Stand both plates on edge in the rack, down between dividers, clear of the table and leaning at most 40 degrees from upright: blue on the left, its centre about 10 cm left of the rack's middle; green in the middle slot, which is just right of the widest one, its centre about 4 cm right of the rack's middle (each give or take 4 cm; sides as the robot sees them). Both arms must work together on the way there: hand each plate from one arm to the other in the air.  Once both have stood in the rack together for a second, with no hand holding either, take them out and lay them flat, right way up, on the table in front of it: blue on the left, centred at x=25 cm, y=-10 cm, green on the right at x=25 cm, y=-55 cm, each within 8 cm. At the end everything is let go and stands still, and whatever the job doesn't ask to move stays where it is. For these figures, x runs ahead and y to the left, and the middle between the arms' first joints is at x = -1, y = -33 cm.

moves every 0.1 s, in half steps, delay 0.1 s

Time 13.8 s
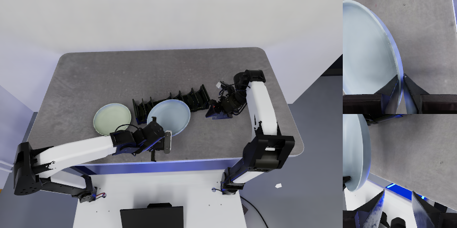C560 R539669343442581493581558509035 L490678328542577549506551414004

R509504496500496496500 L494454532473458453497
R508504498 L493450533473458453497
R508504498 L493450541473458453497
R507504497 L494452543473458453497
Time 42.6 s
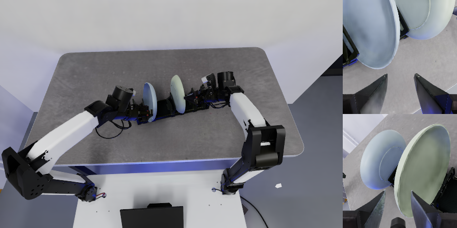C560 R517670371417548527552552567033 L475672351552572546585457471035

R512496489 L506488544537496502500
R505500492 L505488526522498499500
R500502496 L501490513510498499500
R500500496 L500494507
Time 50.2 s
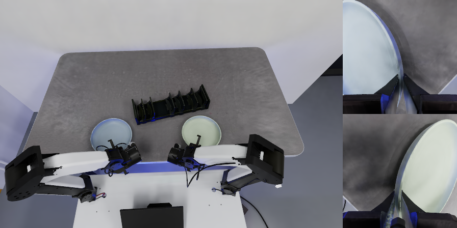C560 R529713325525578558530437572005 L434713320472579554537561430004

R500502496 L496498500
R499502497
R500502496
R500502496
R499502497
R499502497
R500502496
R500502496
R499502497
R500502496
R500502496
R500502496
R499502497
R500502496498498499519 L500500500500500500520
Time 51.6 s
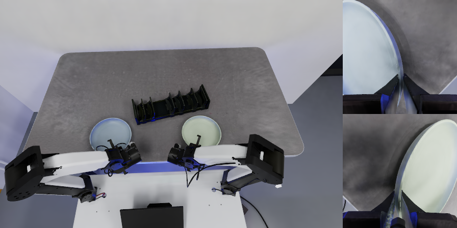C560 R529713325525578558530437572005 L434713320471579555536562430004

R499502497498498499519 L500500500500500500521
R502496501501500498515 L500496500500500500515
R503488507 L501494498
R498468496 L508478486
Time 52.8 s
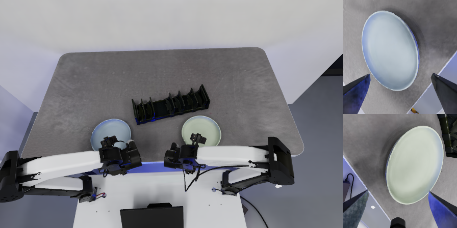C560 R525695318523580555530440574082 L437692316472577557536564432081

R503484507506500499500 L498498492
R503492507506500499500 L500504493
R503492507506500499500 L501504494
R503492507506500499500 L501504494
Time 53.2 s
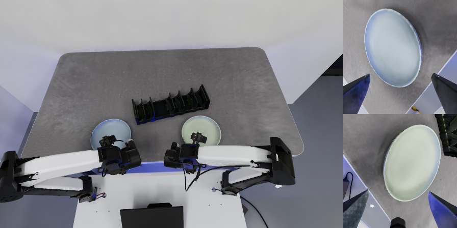C560 R526694318524580555530440574082 L437691315471577557536564432082

R502492508506500499500 L501504494
R500492507506500499500 L501504494
R500492507506500499500 L501504494
R502492508506500499500 L502502497
R503492507507500500500
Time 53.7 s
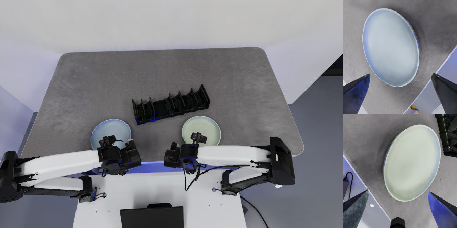C560 R526694318524580555530440574082 L437691315471578555536562431082

R503492507507500500500
R502492508506500499500
R502492508506500499500
R502492508506500499500
R502492508506500499500
R502492508506500499500
R502492508506500499500
R502492508506500499500
R500492507506500499500
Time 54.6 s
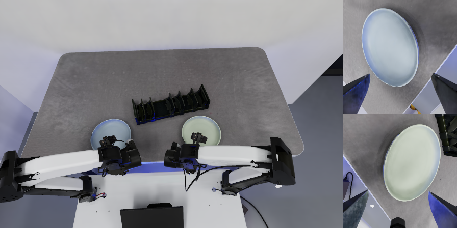C560 R526693318524580555530440574082 L437692315471578555536562430082

R500492507506500499500
R501496506
R502496504
R502496504
R502496504
R502496504
R500496504
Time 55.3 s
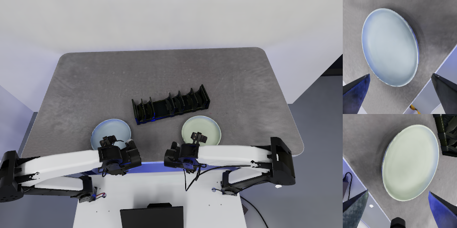C560 R526693319524579556530439573082 L437692315471578555536562430082

R501498503
hold
hold
hold
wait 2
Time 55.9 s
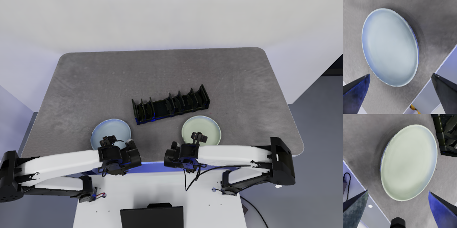C560 R526693319524579557530438573082 L437692315471578555536562430082

hold
hold
hold
hold
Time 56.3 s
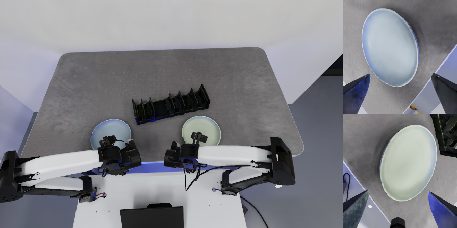C560 R526693319524578557530438573082 L437692315471578555536562430082

hold
hold
hold
hold
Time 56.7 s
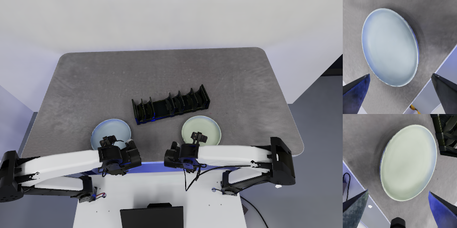C560 R526693319524578557530438573082 L437692315471578555536562430082

done
